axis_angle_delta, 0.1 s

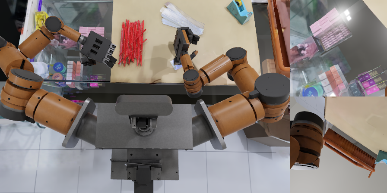R 410 -288 103, 8 -91 -40, -99 -1 -17, 47, tips -96 -75 148, -103 -125 154, -77 -140 150, -38 -90 41, -19 -109 35. L 317 256 91, 8 26 -96, 25 -94 -24, 70, tips -94 70 152, -115 139 151, -92 160 150, -37 90 43, -19 109 34. Camera -146 -6 1270, 22 1 -98, 1 -100 0

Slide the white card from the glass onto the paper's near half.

right position: 2.4 -3.4 0.7; rotation: 0.04 -0.09 -1.00 0.4; gripper: 4.7; thumb: -0.1 0.0 0.0; index: 0.0 0.0 0.0; middle: 0.0 0.0 0.0; ring: 0.0 0.0 -0.1; little: 0.0 0.0 0.0
left position: 0.0 0.0 0.0; gripper: 7.0; thumb: 0.0 0.0 0.0; index: 0.0 0.0 -0.1; middle: 0.0 0.0 0.0; ring: 0.0 0.0 0.0; little: 0.0 0.0 0.1
